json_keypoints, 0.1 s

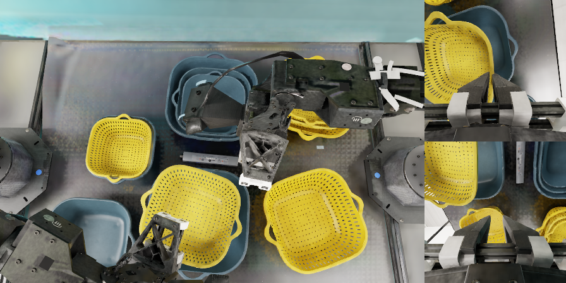R -2 -75 202, -21 2 -98, 96 -18 -21, 20. L -168 60 178, 13 -27 -95, -94 28 -21, 2. Camera -129 12 716, 29 -2 -96, 2 -100 3
{"right": {"points": [23.3, -77.6, 319.6, -21.1, -71.3, 206.6, 16.9, -78.5, 198.2]}, "left": {"points": [-183.6, 92.3, 291.9, -177.8, 62.8, 175.2, -157.2, 56.6, 179.9]}}

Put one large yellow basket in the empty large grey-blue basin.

{"right": {"points": [29.1, -104.3, 313.4, -17.0, -102.4, 200.8, 21.8, -106.1, 192.0]}, "left": {"points": [-194.2, 131.4, 289.3, -185.4, 102.9, 172.6, -166.4, 98.1, 177.0]}}
